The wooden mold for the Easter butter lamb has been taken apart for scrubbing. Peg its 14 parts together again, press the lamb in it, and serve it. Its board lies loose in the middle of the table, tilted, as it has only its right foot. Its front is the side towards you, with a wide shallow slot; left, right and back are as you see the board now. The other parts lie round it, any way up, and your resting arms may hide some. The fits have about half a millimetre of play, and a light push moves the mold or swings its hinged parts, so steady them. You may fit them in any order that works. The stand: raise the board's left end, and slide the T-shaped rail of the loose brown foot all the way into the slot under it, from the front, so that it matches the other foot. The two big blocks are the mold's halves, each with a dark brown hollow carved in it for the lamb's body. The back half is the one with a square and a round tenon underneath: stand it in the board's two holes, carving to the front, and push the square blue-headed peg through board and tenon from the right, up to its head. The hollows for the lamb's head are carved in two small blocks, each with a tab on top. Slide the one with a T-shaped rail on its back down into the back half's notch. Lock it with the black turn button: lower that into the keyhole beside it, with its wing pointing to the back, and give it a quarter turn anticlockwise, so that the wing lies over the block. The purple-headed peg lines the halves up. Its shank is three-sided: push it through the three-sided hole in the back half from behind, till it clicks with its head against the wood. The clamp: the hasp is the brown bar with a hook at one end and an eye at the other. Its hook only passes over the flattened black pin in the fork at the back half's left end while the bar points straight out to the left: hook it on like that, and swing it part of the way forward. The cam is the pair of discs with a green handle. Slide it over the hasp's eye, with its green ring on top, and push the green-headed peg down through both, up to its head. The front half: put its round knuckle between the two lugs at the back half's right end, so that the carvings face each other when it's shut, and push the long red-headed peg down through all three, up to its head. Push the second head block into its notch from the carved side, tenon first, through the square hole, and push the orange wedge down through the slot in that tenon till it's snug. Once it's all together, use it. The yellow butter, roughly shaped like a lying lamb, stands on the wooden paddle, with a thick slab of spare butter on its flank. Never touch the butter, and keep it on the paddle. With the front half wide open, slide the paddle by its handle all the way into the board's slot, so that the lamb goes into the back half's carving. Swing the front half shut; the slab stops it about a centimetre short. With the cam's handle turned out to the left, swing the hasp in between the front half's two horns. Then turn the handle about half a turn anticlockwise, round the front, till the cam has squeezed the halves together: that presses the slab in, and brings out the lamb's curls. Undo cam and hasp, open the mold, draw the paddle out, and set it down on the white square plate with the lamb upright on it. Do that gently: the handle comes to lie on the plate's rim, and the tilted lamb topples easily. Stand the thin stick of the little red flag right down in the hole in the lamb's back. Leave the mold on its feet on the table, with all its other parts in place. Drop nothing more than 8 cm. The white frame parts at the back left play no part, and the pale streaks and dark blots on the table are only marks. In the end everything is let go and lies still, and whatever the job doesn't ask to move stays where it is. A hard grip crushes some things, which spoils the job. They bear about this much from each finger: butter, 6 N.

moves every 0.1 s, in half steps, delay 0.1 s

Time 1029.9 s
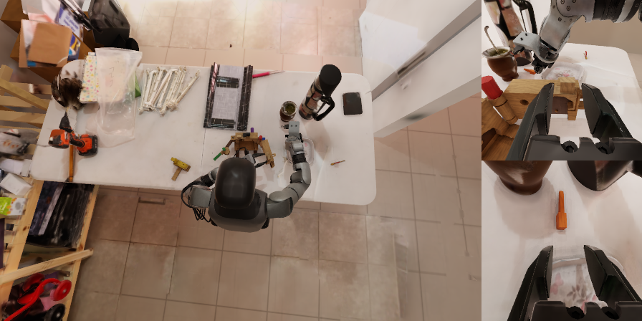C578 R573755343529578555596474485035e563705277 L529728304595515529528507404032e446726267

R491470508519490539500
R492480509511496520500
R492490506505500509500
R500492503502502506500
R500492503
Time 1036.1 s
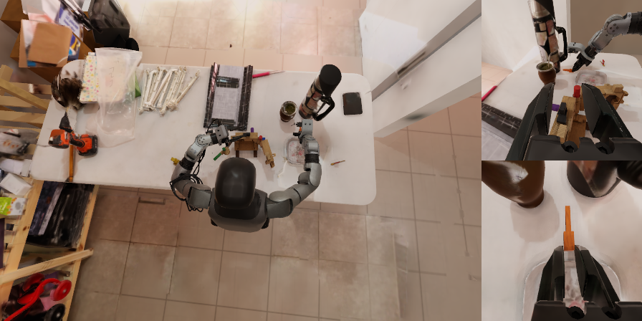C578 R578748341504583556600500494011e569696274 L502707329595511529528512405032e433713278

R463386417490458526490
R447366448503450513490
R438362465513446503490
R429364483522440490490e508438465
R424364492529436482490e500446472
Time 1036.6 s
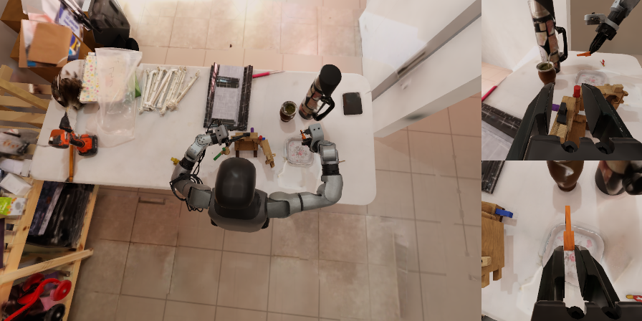C578 R572722325479585549596507528011e578679261 L502707329595511529528512405032e433713278

R424374502534432472490
R430382503536434465490
R428402500535434464490
R428414497534434462490
R431430494533434461490
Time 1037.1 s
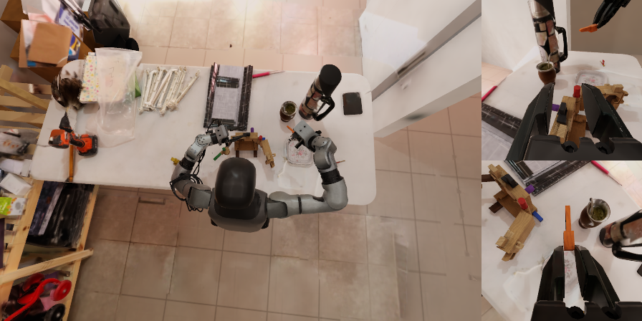C578 R555698323470579554568477570011e578668256 L502707329595511529528512405032e433713278

R436440490531436459490
R442462485526438456490
R445470486526438456490
R450488486522438454490
R453500487519436454490
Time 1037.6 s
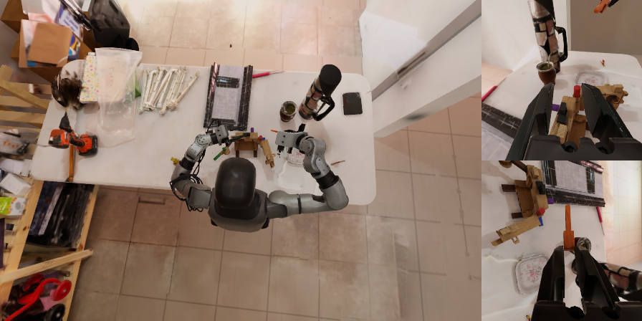C578 R542689320467577555520449584011e577666256 L502707329595511529528512405032e433713278

R454516491516436453490
R458530493513436456490
R455546495510432458490
R453558497506430459490
R448570493503430462490
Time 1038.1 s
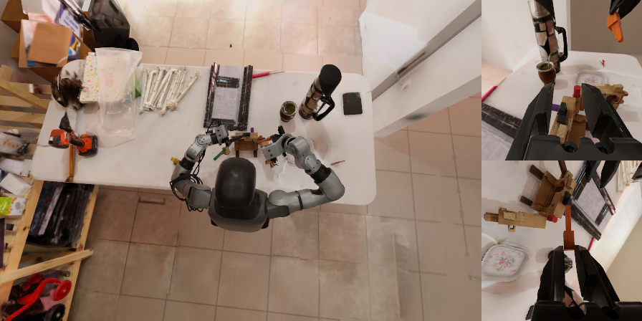C578 R529695316467584544452445569011e576671266 L502707329595511529528512405032e433713278

R450578492499430464490
R448586483496430470490
R446590477495428471490e467526555
R448592465491428474490e463520550
R451594455489426473490
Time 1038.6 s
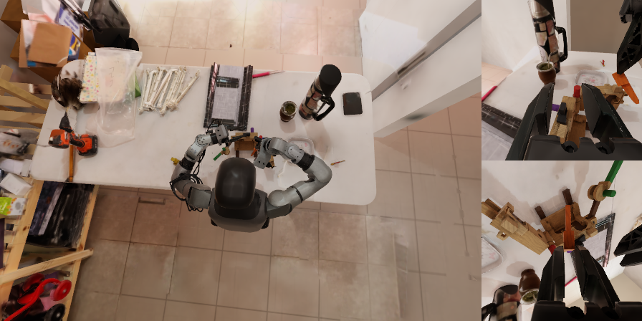C578 R517713311470593523411464529011e570680279 L502707329595511529528512405032e433713278

R460594445485426476490
R468588441487426474490
R484582436487428474490
R493580431484426474490e449512536
R509572431483428473490e451504532
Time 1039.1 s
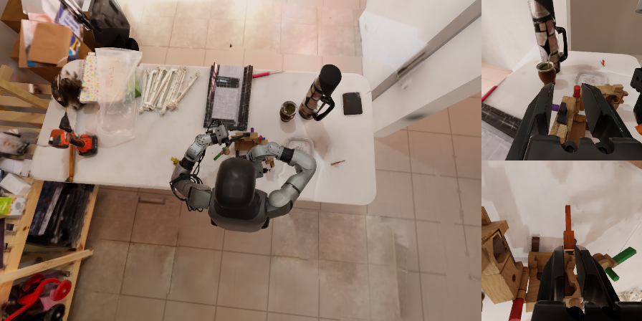C578 R509732299481598499404481481011e561686288 L502707329595511529528512405032e433713278

R522570428479428471490
R537564429478430469490
R548554438478430466490
R562544450478432464490e447502520
R571536458479432461490e445496518
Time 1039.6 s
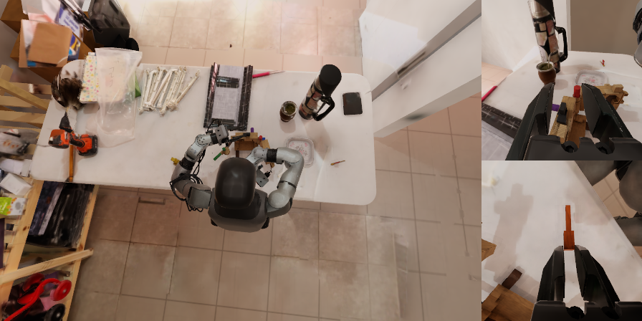C578 R515747284510598481426495433011e550690294 L502707329595511529528512405032e433713278

R584524470479436458490
R586516476479438455490
R586502495482444455490
R581494504485450456490
R552516504489470470490e459510500
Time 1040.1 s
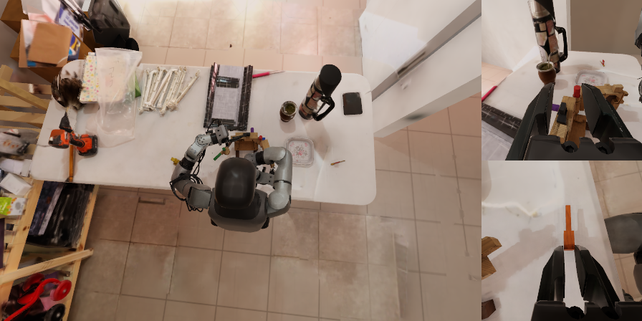C578 R534752279553583485471501404011e538691297 L502707329595511529528512405032e433713278

R526542500495486484490e470530491
R509538505501496494490
R504518502
hold
R496500495
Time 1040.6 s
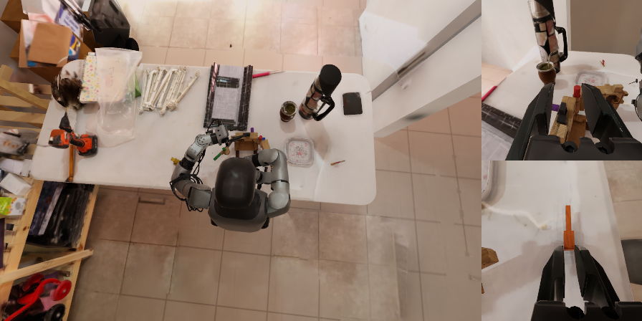C578 R539757280563577489481501402011e533694296 L502706329595511529528512405032e433713278

R496500495
R496500495
R496500495
R497500497
hold
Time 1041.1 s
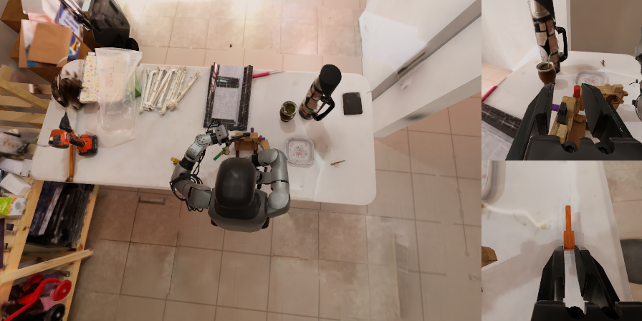C578 R539757280563577488481500402011e533694296 L502706329595511529528512405032e433713278

hold
hold
R500504500
R500506500
R498508501
R498508504
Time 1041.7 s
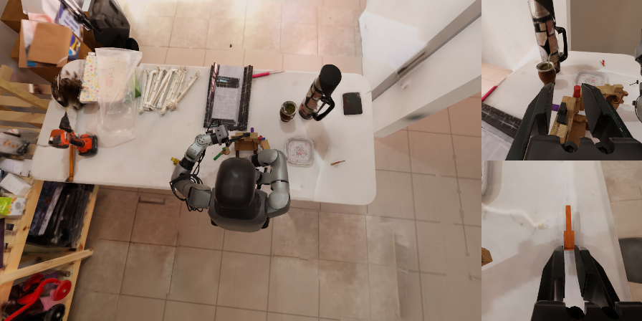C578 R539757279563577487480500402011e533694296 L502706329595511529528512405032e433713278

R498508504
R498508504503500500490e491496502
R498508504e488492502
R501510504
R503506503
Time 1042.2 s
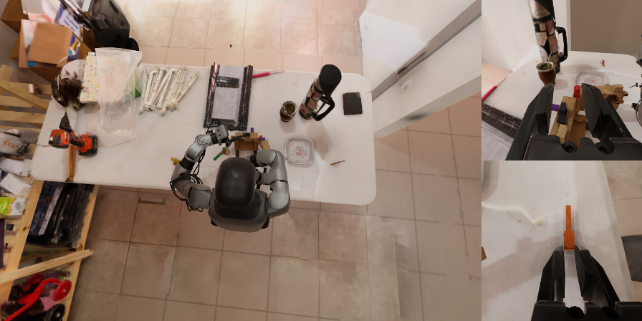C578 R538759279563577487479500402011e531695296 L502706329595511529528512405032e433713278

R501506504
R501508504
R501510504503500500490
R501508504e488494502
R500506503e487492503
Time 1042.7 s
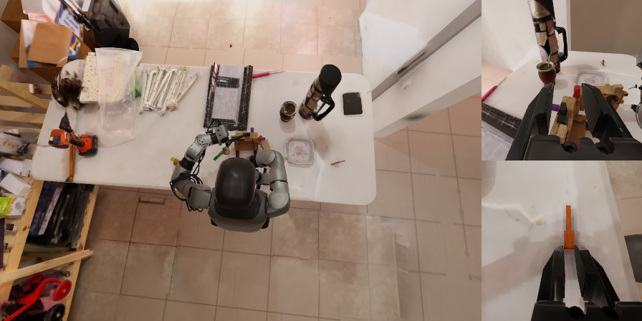C578 R538761279563577487479501402011e531696295 L502706329595511529528512405032e433713278

R500500500500500500490
hold
R500498500
hold
hold
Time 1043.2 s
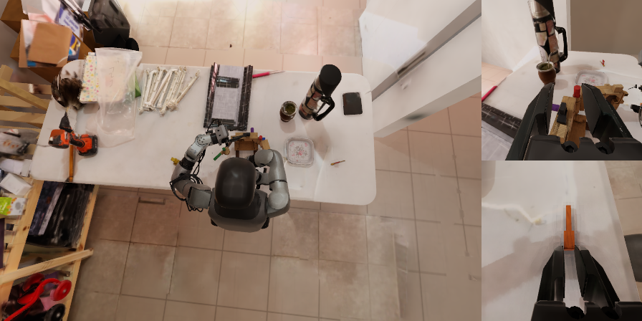C578 R538761279563577487479500402011e529694296 L502706329595511529528512405032e433713278

hold
hold
R500500503500498500514
R501500502500498500513
R501500504502498499510
hold
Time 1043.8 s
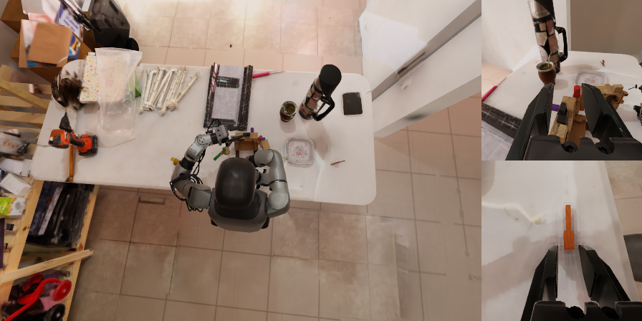C578 R538761279563577487479500402023e529694296 L502706329595511529528512405032e433713278

hold
hold
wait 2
R481478502
R462454507
R455414511493502513500
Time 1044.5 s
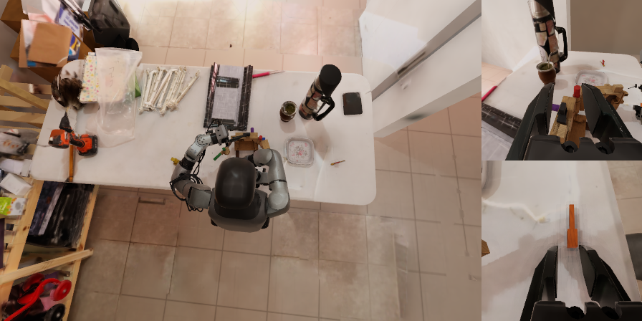C578 R538760280563577488480502402023e528693296 L502706329595511529528512405032e433713278

R458388511487504526500
R481368515489506527500
R501364517491506520500
R515384550499506518500
R514404581505506519500
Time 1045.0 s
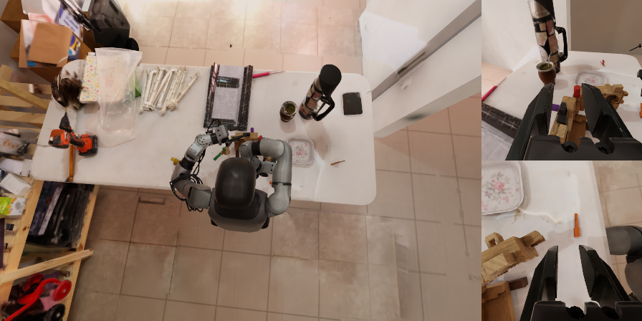C578 R533732288551584484474497403023e534669298 L502706329595511529528512405032e433713278

R540452619516496507500
R562488627513492494500
R578516596509496482500
R589528559504500473500
R560522526501502482500e495510507
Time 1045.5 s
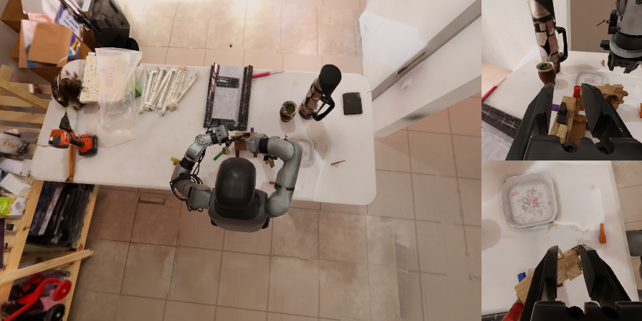C578 R544725306552584486473501404023e538658294 L502706329595511529528512405032e433713278

R529508513501502492500
R508502509
R501500504
R499498506
R499498506
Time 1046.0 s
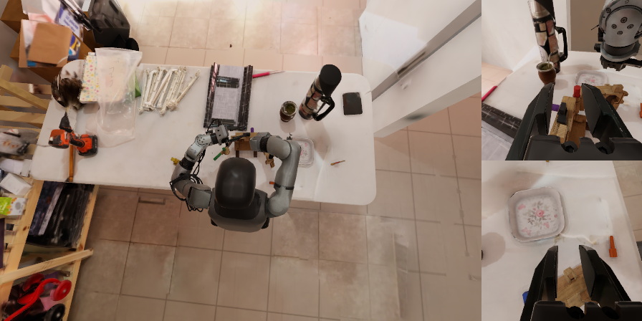C578 R550727308557581485472502404023e538659295 L502706329595511529528512405032e433713278

R499498506
hold
hold
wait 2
L518522468503508507500
L535546438507518515500
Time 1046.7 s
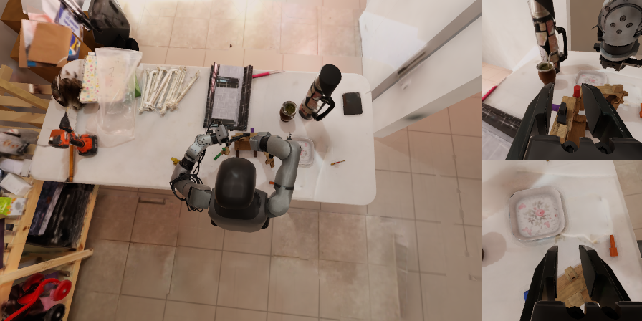C578 R550727309557581485472502404023e538659295 L502707329595512528527512404032e433714278

L552570402512528521500
L557578387513532523500
L555590381509534524500
L549598383503534526500
L546610388493530526500
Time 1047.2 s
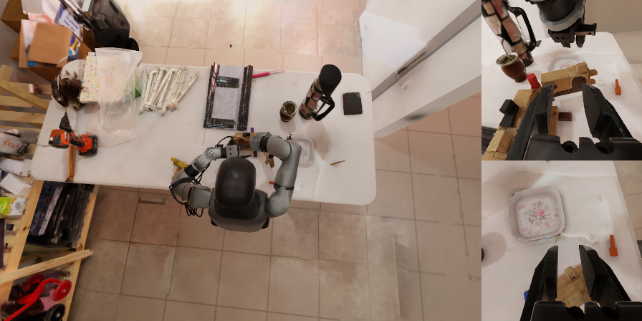C578 R550727309557581485472502404023e538659295 L512723308596526510505520402032e433717273

L547616393483526527500
L555618396475522526500
L559622398471518528500
L563602413480516526500
L560586428487514526500
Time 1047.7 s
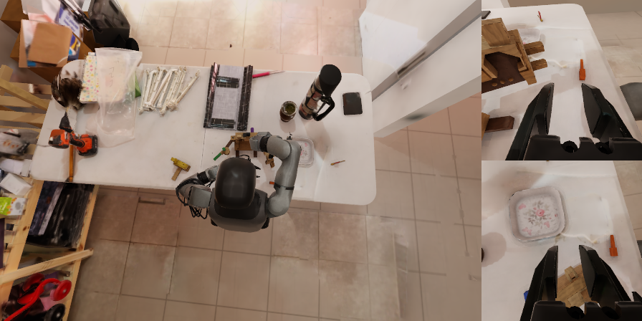C578 R550727309557581485472502404023e538659295 L525746287590542489486506401032e441723271

L536554453494508518500
L513530471496504511500
L500514484
L501506486
L503502487
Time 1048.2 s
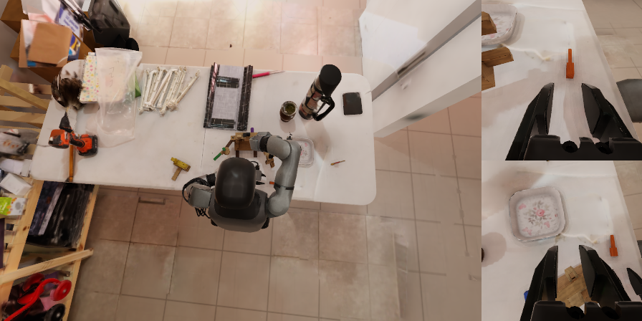C578 R550727309557581486472502404023e538659295 L530755281585550485482501402032e448726271

L503500487
L501500489
L502498493
L502498496
hold
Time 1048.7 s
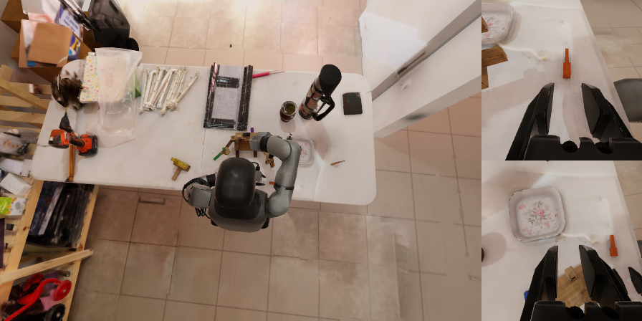C578 R550727309557581486472503404023e538659295 L530755280585550484481500402032e448726271

hold
L516510497499500498500
L533522496496500498500
L542532497
L540534496
L533528496
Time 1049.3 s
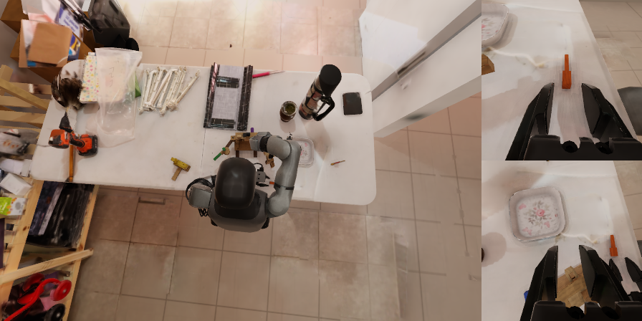C578 R550727309557581486472503404023e538659295 L537758279586548483481499402032e453728271

L524524498
L513516500
L506510501
L503504500
hold
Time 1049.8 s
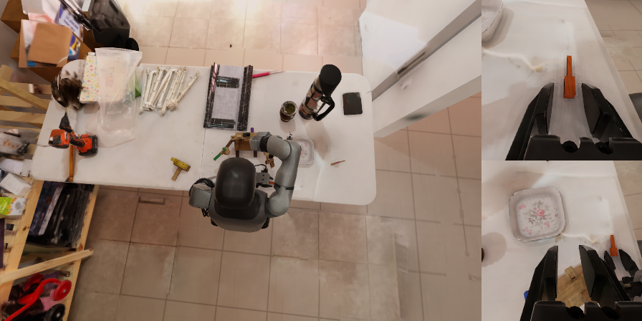C578 R550727309557581486472503404023e538659295 L541761278585549483482498402032e458728271

L501502502500500500468
L501502502500500500468
L501500502500500500482
L501500502500500500489
L501500502500500500489
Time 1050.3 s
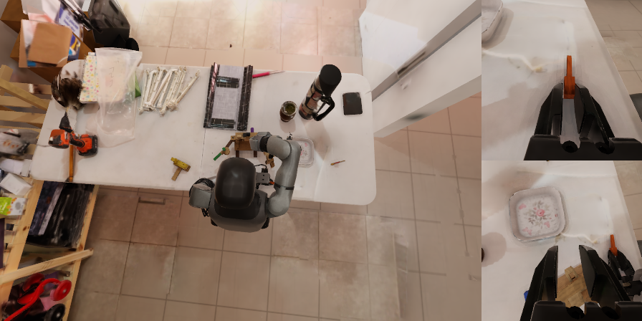C578 R550727309557581486472503404023e538659295 L541761278585549483482499402012e458728271

L501500502500500500489
L500500500
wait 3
R487488493508518509521 L496470501
R474476487514536517521 L494440502
R461476480516550536511 L461430516506500498490
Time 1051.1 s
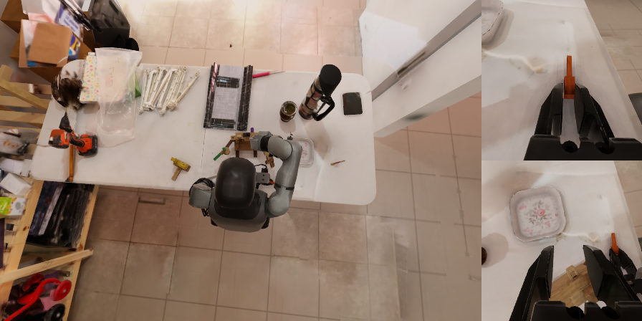C578 R549726309554583485466505406038e539658294 L541759278585550483481499402011e456728271

R454482481518552547500e550472473 L428438535508500494490
R449490495523550556500e556470465 L390446533506502488490
R442498508528546560500 L380440517499506480490
R445500527534548555500 L377424510500506477490
R440494541536550551500 L384408512501506476490
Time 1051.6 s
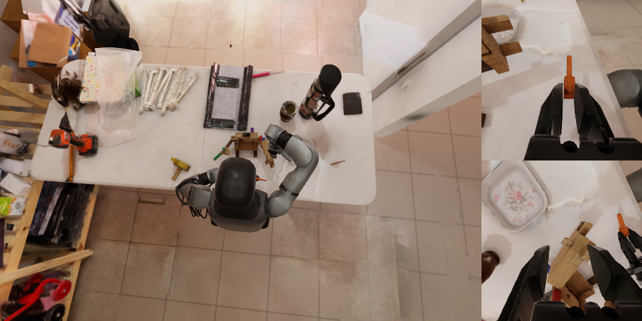C578 R541723308515598490431503427044e551653288 L519749282586548482479502402011e438720270

R441498548531558539500 L388396521511514481490
R446506551525566528500 L390392530521520488490
R463530530510562510500 L405404528521526494490
R478550508497556497500 L417418521513528500490
R489540496493534495500 L453448518507516499490e485446510
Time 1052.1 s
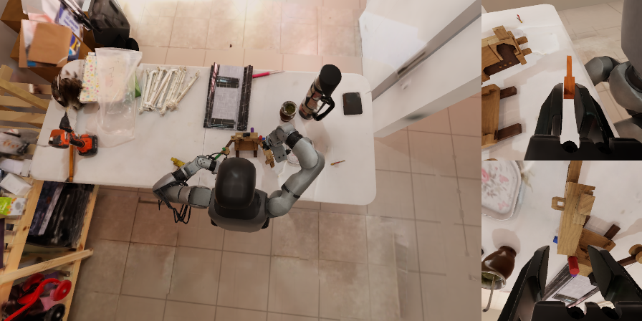C578 R533726317497600509407500463044e555654286 L494731285585544472465509407011e420701266

R493518495496518501500 L477474513e493470508
R496502498500506503500 L495490509
R493502498 L495498507
R493502495 L495500507
R491502495 L495498507
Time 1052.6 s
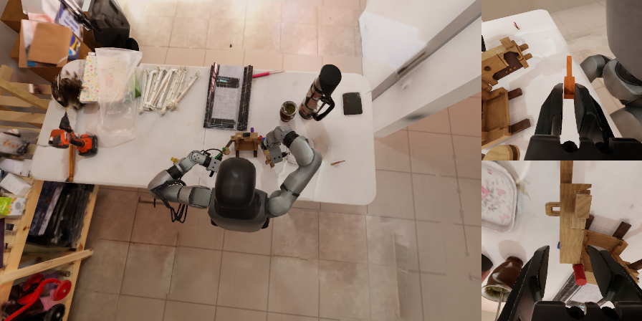C578 R533729317500600508404502473044e553655288 L490726286584544469460512409011e419695267

R492502496 L497500505
R493500498 L498498504
R496500498 L498500504
hold
hold
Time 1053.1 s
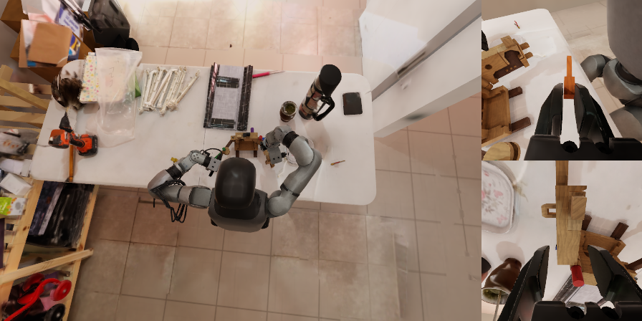C578 R532729316499600507404501474044e553656288 L489726286584544469460512409011e419695267

hold
hold
R501520502497498500500
R501538504
R502550509
R502552512
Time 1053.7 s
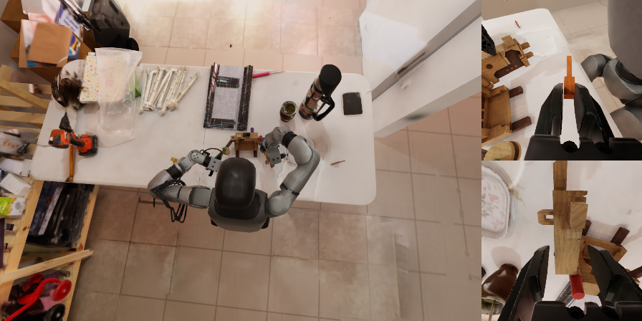C578 R532734315499600504404500473044e553658290 L489726287584544469461512409011e419695267

R500542510
R500530510
R500516510
R501508507
R502502506
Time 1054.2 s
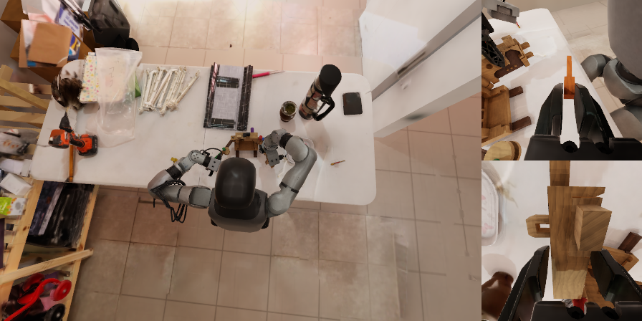C578 R531742316498600505404500473044e552663292 L489726287584544469461512409011e419695267

R503500503
R503500503499498498474
R503500503499498498474
R503500503500500500485
R501500502502500499486
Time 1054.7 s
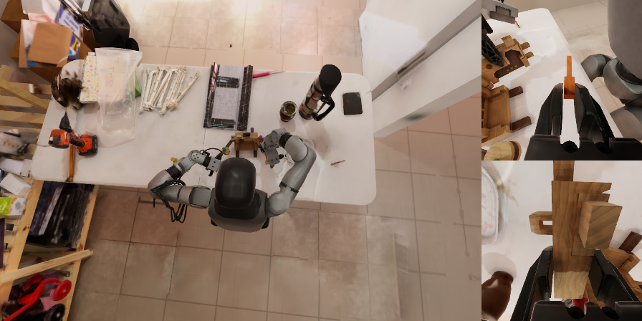C578 R532742317499600505404500473032e552663292 L489726287584544469460512409011e419695267

R501500502502500499486
hold
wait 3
R495500497500512500490
R489500496500524500490
R481500492501540502490
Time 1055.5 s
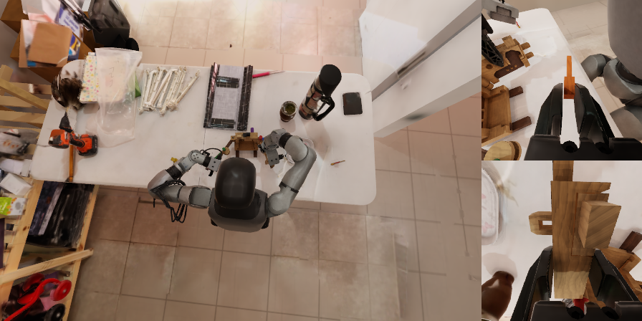C578 R531742317499600505403501475032e552663292 L489726287584544469460512409012e419695267

R477500490500550503490
R472500491500556503490
R471500493500558503490
R471500495501560502490
R470500498501560502490e501516504
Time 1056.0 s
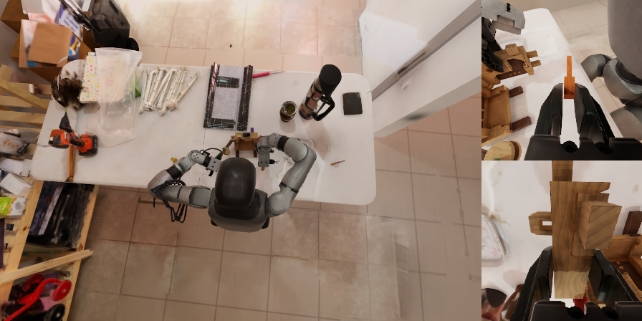C578 R526742315501600506401500512032e552663292 L489726287584544469460512409012e419695267

R472500500498558501490e499518506
R471498503500558503490
R477500503501548502490
R483500504501540502490
R490500503500524500490
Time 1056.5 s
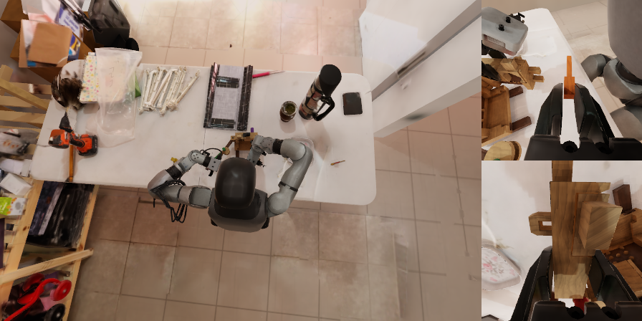C578 R520742315503600506413499549032e550666294 L489726287584544469460512409012e419695267

R496500501498512501490
hold
hold
hold
R500500500498502501514
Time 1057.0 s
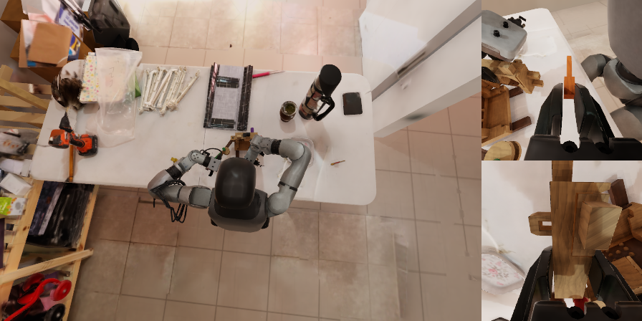C578 R519742315503600506417499555032e549666294 L489726287584544469460512409012e419695267

R500500500500502500513
R499498498498500501509
R497498497
R495498497
R496500498
